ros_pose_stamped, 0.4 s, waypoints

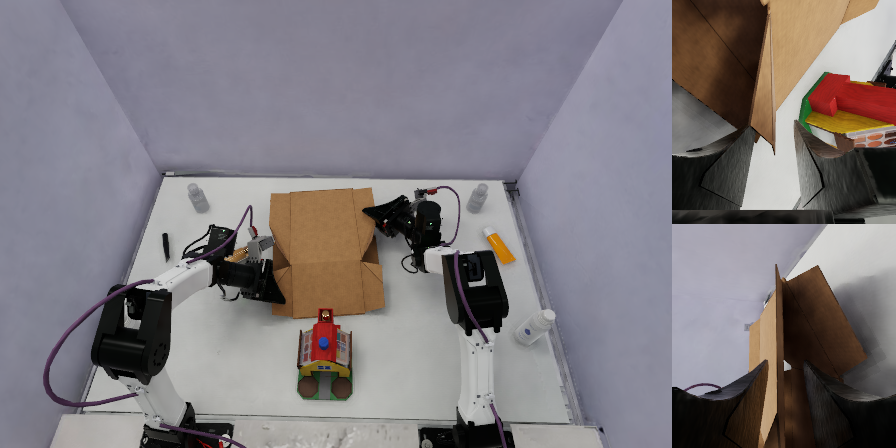R 564 -106 86, 74 65 -18, 2 -29 -96, 32. L 318 130 55, 12 -79 -61, -37 -60 71, 36. Camera -86 -35 980, 56 2 -83, 2 -100 -1
right_pose: {position: {x: 0.5638, y: -0.1061, z: 0.0862}, orientation: {x: -0.732, y: 0.234, z: -0.331, w: 0.547}}
right_gripper: {position: 0.0322}
left_pose: {position: {x: 0.3180, y: 0.1303, z: 0.0546}, orientation: {x: 0.884, y: -0.145, z: 0.137, w: 0.422}}
left_gripper: {position: 0.0361}

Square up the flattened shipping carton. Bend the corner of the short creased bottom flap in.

right_pose: {position: {x: 0.5645, y: -0.1075, z: 0.0901}, orientation: {x: -0.728, y: 0.231, z: -0.336, w: 0.551}}
right_gripper: {position: 0.0321}
left_pose: {position: {x: 0.3190, y: 0.1308, z: 0.0545}, orientation: {x: 0.886, y: -0.146, z: 0.141, w: 0.418}}
left_gripper: {position: 0.0357}
